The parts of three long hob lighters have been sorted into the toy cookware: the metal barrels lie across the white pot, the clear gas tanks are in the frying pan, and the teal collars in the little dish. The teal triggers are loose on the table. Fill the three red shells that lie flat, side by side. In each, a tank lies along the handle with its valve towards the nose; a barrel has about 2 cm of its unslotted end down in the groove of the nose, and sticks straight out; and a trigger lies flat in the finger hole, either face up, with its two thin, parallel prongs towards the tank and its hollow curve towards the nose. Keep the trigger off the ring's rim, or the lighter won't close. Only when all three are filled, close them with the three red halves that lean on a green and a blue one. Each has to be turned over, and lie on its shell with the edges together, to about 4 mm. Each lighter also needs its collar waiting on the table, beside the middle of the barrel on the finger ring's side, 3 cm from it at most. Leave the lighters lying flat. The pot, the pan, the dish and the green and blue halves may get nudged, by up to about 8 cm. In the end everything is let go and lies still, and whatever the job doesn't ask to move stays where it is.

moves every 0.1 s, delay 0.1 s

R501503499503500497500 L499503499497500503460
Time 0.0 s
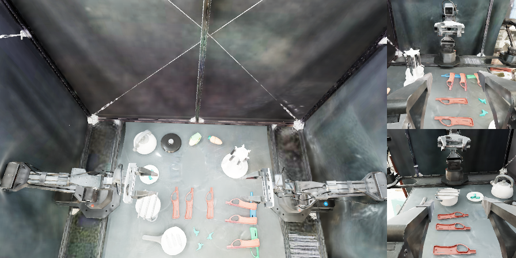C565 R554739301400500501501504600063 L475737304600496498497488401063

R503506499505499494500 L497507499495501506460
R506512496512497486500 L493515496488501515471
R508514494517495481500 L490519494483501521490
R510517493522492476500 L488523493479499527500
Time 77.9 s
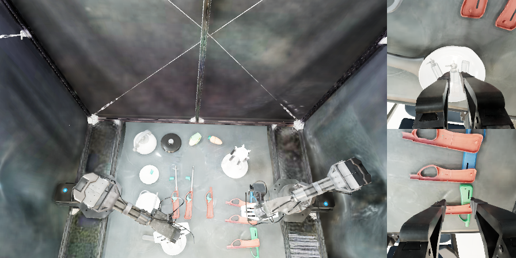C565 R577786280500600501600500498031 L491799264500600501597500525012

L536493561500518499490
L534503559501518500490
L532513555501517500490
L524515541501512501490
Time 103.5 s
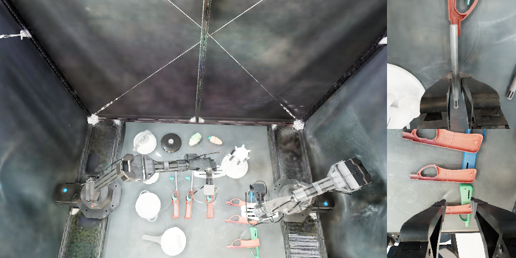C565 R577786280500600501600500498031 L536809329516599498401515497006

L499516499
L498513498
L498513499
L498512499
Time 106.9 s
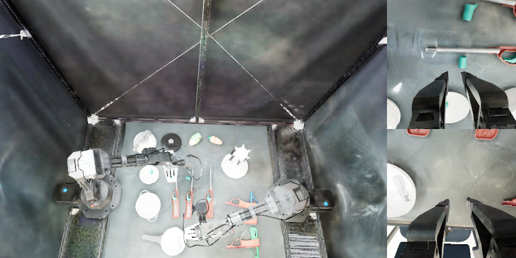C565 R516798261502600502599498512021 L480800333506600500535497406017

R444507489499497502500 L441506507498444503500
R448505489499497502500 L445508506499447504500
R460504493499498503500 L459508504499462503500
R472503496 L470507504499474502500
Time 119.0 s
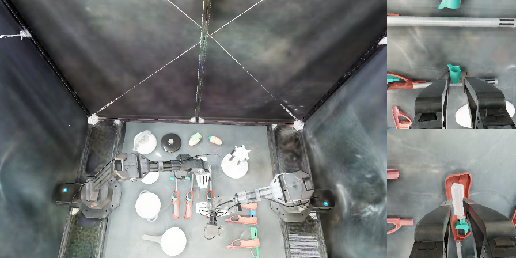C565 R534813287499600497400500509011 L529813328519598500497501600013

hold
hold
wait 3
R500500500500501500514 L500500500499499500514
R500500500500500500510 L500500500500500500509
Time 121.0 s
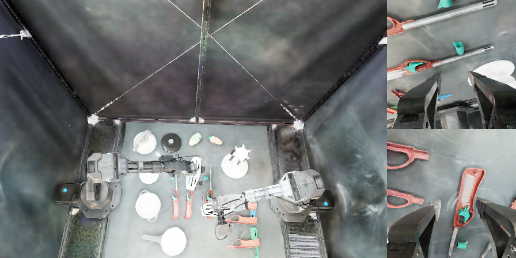C565 R542804286503600496403502474046 L523794321549587503526481595037

R525496488499466500500 L477470469522526470500
R525497488499465500500 L476474469524524471500
R526498489499465500500 L476475470526523470500
R527500489499465500500 L476477471529521471500
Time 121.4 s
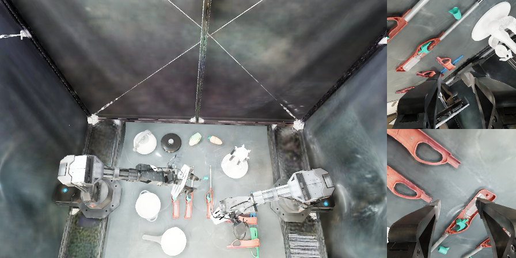C565 R550803284505600496423502436046 L516783311579562505539443572037

R526500489499465500500 L476479472530518471500
R527502489499464500500 L476481472531515471500
R526503489499465500500 L475482472532514471500
R525504491499467500500 L476484474532511472500
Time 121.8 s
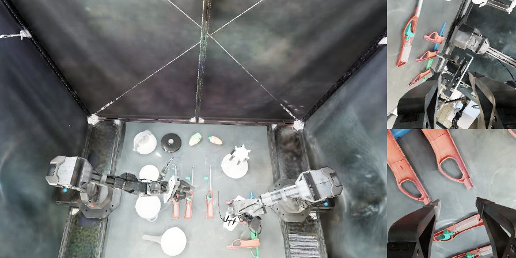C565 R559804281507600497458500409046 L510774301596527505524410535037

R524505491499469500500 L476488476531508474500
R518504493499477500500 L481495482523505482500
R513503495499484499500 L486500487516503488500
R508501497500491499500 L491504495509501495500
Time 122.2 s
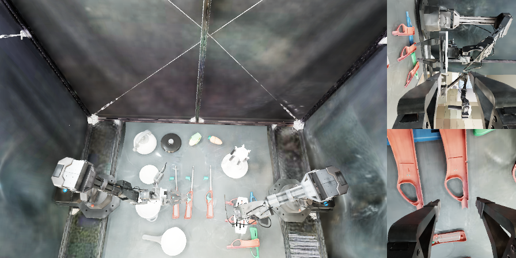C565 R565805280507600497486498401046 L505768295600500502500400506037

R505501498500495500500 L493507498505500499500
R504500498 L495509499503500502500
R504501498 L495510499503500502500
R503501499 L496510499503501502500
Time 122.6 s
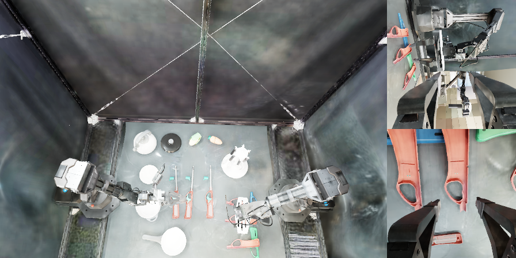C565 R565805280507600497489498401046 L504768294600497502497400504037

R503501498 L495509499503501502500
R502500499 L497506500
L498504501
L499502500
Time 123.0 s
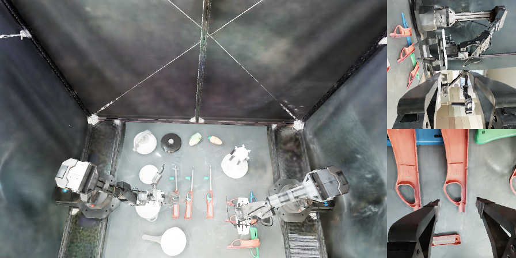C565 R566805279507600497490498401046 L503770294600499501499400502037

hold
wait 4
R501507501500500499500
R501514501
R501519501
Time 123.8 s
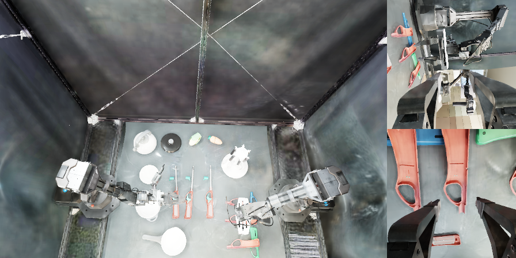C565 R566806279507600497491498400046 L503770294600499501499400501037

R502520502500500498500
R502518501
R502516502
R502513501
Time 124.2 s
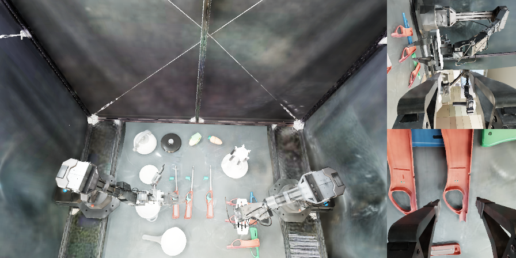C565 R566812279508600497492498400046 L503770294600499501499400501037

R502512501
R501509501
R502508502
R501505502
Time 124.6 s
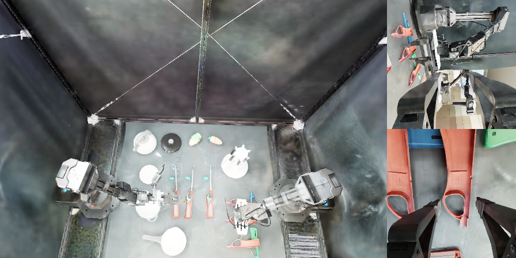C565 R566814279508600497492498400046 L503770294600499501499400501037

R502504502
R502503501
R502503501
R501503501
R501503501
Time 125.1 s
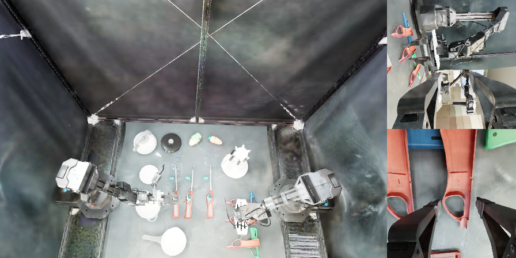C565 R567815279508600497492498400046 L503770294600499501499400501037

hold
hold
hold
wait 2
R501500501500501499484
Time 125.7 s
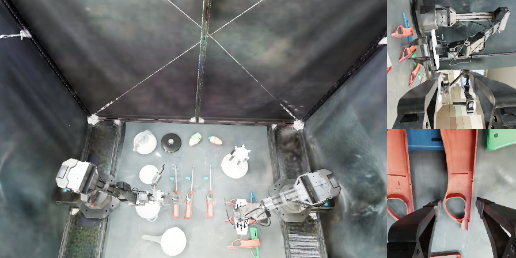C565 R567815279509600497491498400046 L503770294600499501499400501037

R500500501500501500484
R500500500500500500491
R500500500500500500494
R500500500500500500494
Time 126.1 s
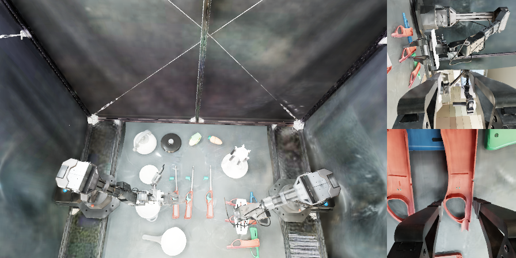C565 R567815280509600497491498400038 L503770294600499501499400501037

R499500500500500500493
R498490500
R499482500499500500504
R492471502498504504500
R485463503498508509500
R475462507496518518500
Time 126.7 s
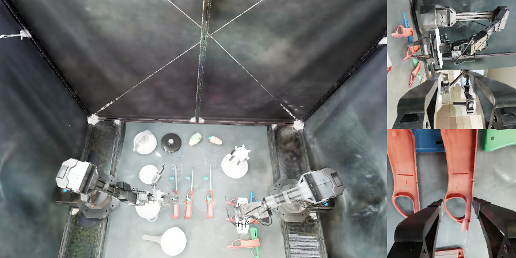C565 R567809280508600496487497401038 L503770294600499501499400501037

R467462511494525525490
R460465516490531531504
R459467519488533533500
R458468519486533534500
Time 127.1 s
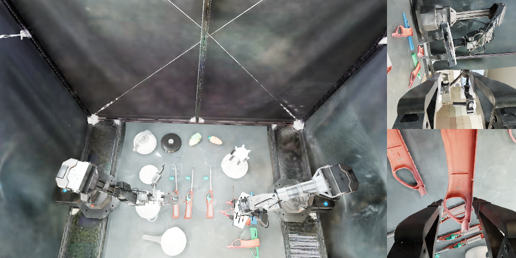C565 R553797285472595490456478413038 L503770294600499501499400501037

R459469519484531535490
R458470519482529535490
R458471520481527535504
R458472521479525536500
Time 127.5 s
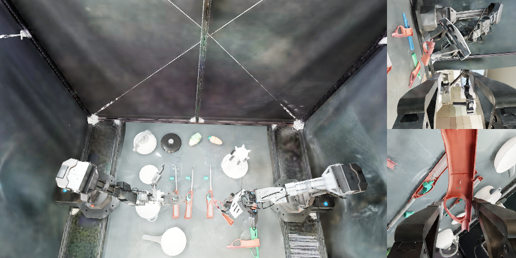C565 R538788290433573489445441441038 L503770294600499501499400501037

R459473521477523536500
R460476519476519536500
R461476519476516537500
R464478518477512535500
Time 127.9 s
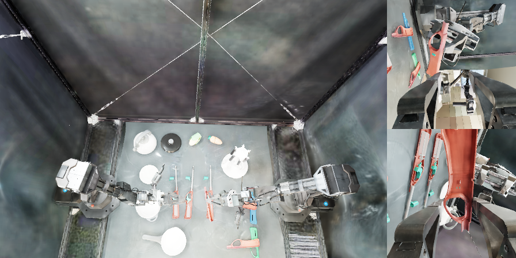C565 R522779297407535494467409476038 L503770294600499501499400501037

R466479517478509534500
R474483513484506526500
R481484509489503519500
R489487504494501511500
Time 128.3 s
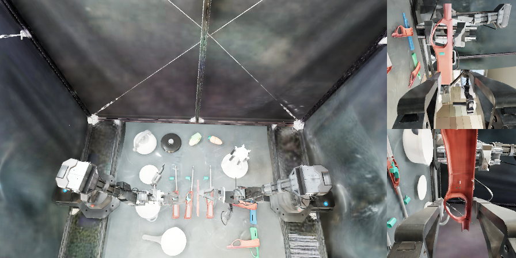C565 R512775301400506499494400499038 L503770294600499501499400501037

R494490503497501506500
R496491500498500504500
R496492500498500503500
R496493499499500503500
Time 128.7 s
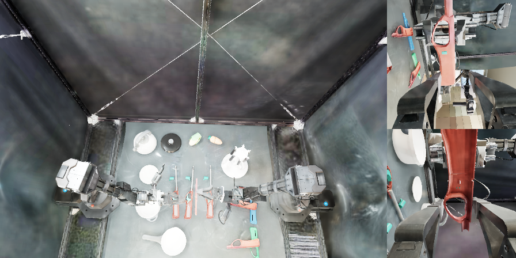C565 R512775302400503499497400500038 L503770294600499501499400501037

R496492500499500503500
R498494500
R499495500
R499497500
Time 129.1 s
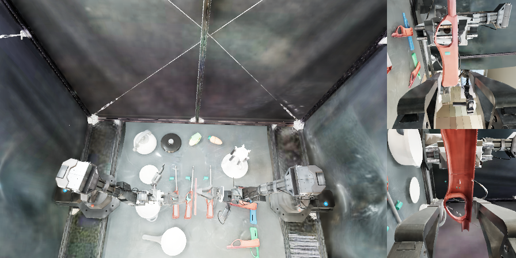C565 R511773302400501499499400501038 L503770294600499501499400501037

R499497500
R500497500
hold
hold
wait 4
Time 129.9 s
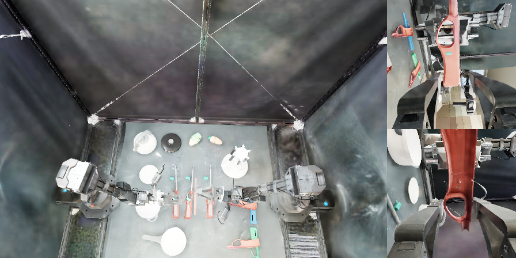C565 R511772302400501499499400501038 L503770294600499501499400501037

hold
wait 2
L508501501500500501500
L516501500500500502500
L521500499
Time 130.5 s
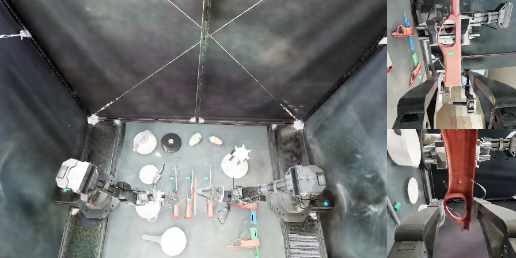C565 R511772302400501499499400501038 L504770293600500501500400501037

L522501501500499502500
L520502501
L518501502
L516500502
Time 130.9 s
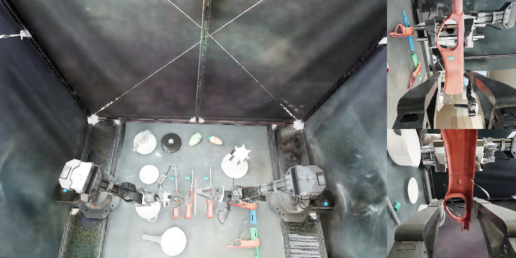C565 R511772302400501499499400501038 L511770293600502501502400502037

L514500502
L510500502
L508500502
L506499502
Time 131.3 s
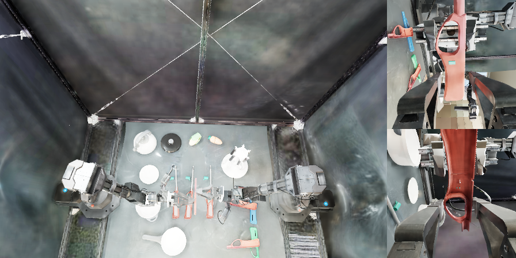C565 R511772302400501499499400501038 L513771293600502501502400502037

L505499502
L504500502
L504500502
L504499502
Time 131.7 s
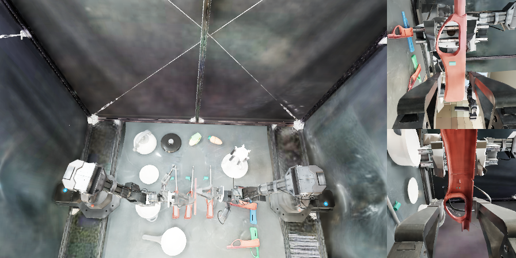C565 R511772302400501499499400501038 L514771293600502501502400502037

L503499502
L502500502
hold
hold
